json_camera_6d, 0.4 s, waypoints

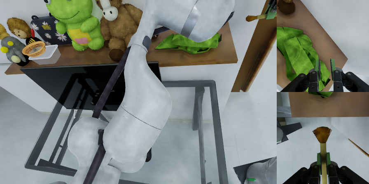R 455 -273 553, 12 56 82, 13 -83 55, 12. L 229 -285 605, 19 -15 97, 55 -80 -23, 26. Camera 910, -24 -57 -79
{"right": {"position": [0.455, -0.273, 0.553], "rotation": [-0.984, -0.038, 0.174, 0.129, -0.826, 0.549], "gripper": 0.012}, "left": {"position": [0.229, -0.285, 0.605], "rotation": [-0.813, -0.578, 0.071, 0.550, -0.802, -0.232], "gripper": 0.026}}

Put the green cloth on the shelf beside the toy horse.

{"right": {"position": [0.455, -0.273, 0.553], "rotation": [-0.984, -0.038, 0.174, 0.129, -0.826, 0.549], "gripper": 0.000}, "left": {"position": [0.215, -0.288, 0.592], "rotation": [-0.833, -0.549, 0.063, 0.525, -0.822, -0.219], "gripper": 0.026}}
